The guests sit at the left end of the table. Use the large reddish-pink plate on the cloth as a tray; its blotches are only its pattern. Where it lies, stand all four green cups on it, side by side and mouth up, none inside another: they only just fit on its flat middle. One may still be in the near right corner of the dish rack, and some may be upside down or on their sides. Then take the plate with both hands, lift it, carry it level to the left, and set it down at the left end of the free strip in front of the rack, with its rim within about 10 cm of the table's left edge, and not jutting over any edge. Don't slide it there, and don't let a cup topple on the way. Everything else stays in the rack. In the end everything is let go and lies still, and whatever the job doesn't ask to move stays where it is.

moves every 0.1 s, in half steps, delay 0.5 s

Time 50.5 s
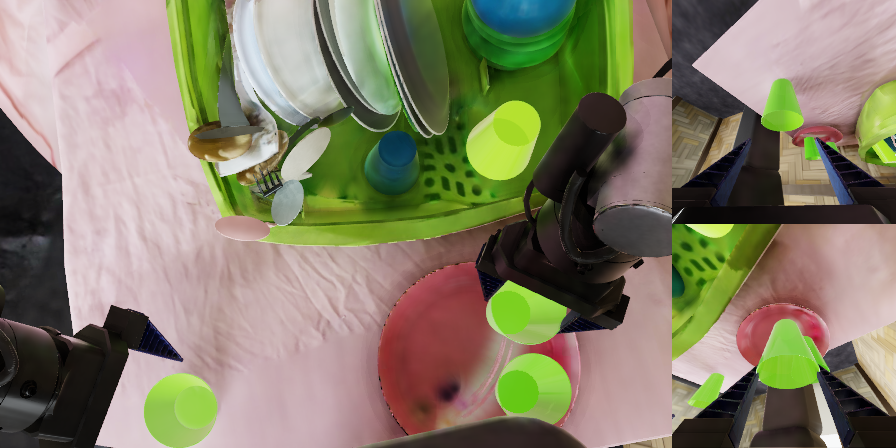C579 R545714266489597477591500458077e613633262 L454713242549586485532498595098e384628203

R501516497 L507520495
R500510500499500498516 L503510497497500499460
R499504498499500498516 L501504497497500499460
R500500500500500500513 L500500500500498500460
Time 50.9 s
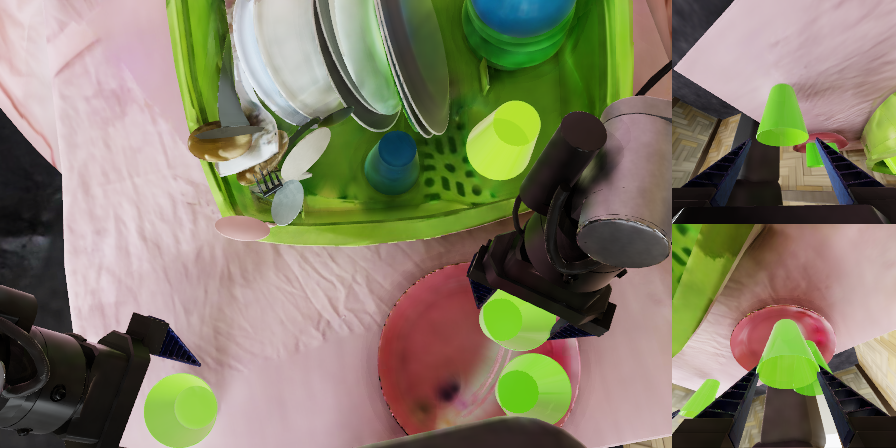C579 R544720264489597476591500458077e612637263 L457721241549586485532499595098e385635205

L500500500500500500460
L499500498500500500460
L500500500500500500460
L502500499
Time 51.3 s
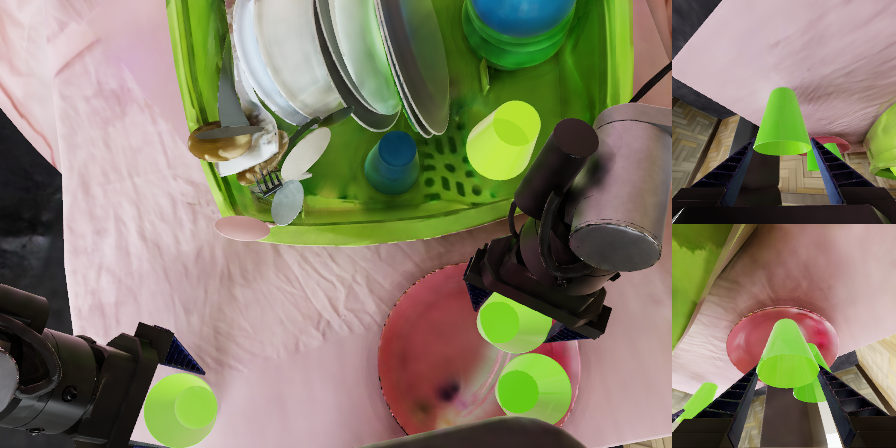C579 R544723264490597476590499457084e611639263 L458724241549586484532499595080e385637206

R503474503 L500474500
R505448507 L500448500
R502444516511492500500 L527452504
R501454519518484502500 L558470501502504499490
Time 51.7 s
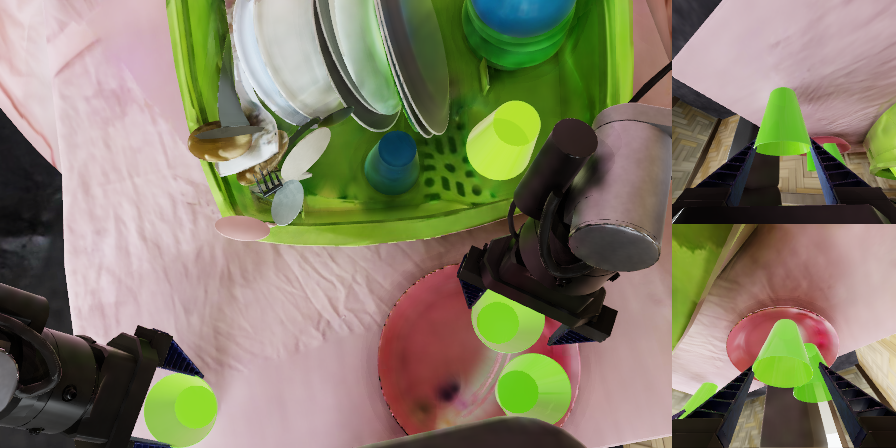C579 R544723264490597476590499457091e611638263 L458724241549586484532499595076e385637206

R501462515516484502500 L561478498501506497490
R502476521516484502500 L559486499
R502486527519482504500 L566492500500504500490
R503490531519482504500 L574492497502508499490e524550546
R501494519511490502500 L544494498e516534526
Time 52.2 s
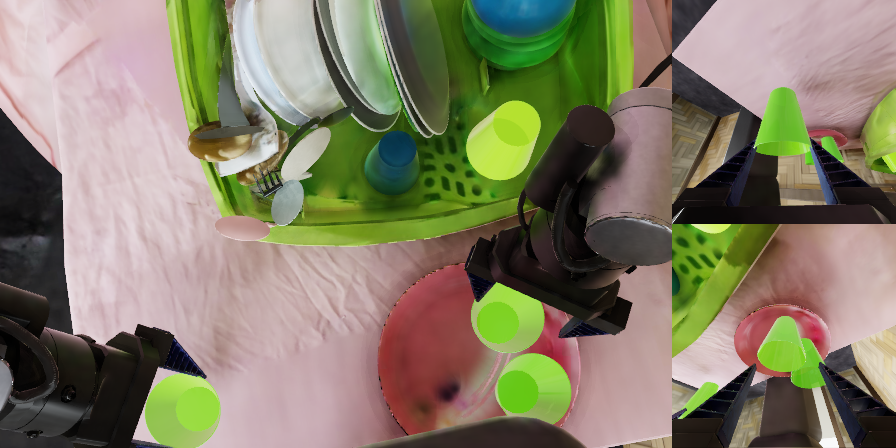C579 R545714266490597479592501461091e612634263 L462717241549586484531500595076e385634207

R500494517511490502500 L545492500
R501492525516484502500 L558494501500502500490
R500492528518482502500e506500493 L572490498500508500490
R499496515511490500500e505504496 L542494499
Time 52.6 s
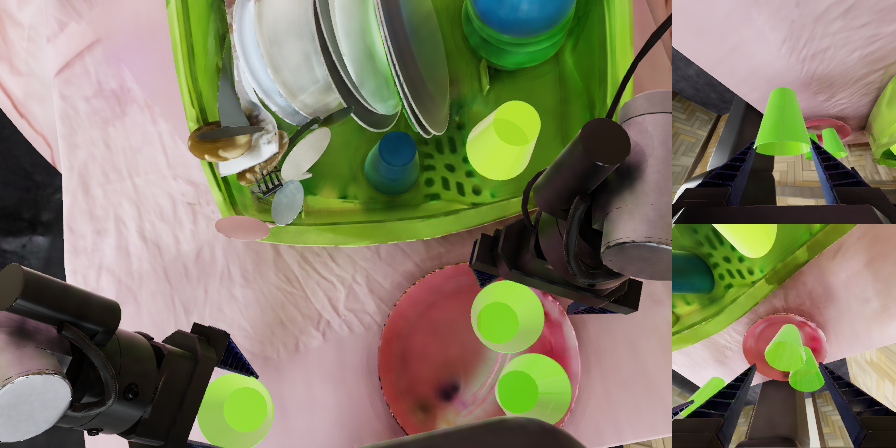C579 R546710271490599491596507473091e614629262 L475714240549585483533500594076e388641214

R501496513510490503493 L543494501
R502496521514484503493 L558494499500502500490
R503494525518484502495 L572490498501506497490
R501496513511490502500 L541496501
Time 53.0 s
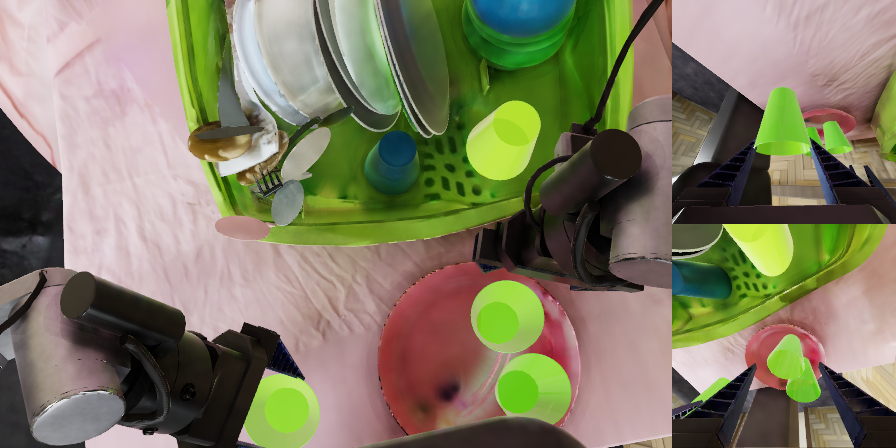C579 R546708276489599500598511484091e615628260 L487713240549585482535500594076e393648222

R501496513510490503500 L541496501500504500490
R502496521513484501500 L558496501
R503494525518482502500 L570492499502506499490e567532545
R501496513511490502500 L539496500e541522523
